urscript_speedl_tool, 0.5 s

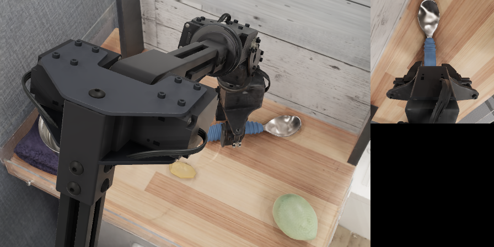R 53 578 385, -1 100 -2, 13 -2 -99, 37. Camera 606, 0 83 56, 100 0 0

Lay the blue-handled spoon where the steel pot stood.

speedl(in_tool([-0.006, 0.048, -0.154, 0.01, 0.00, 0.00]), a=5)
rq_move(82)
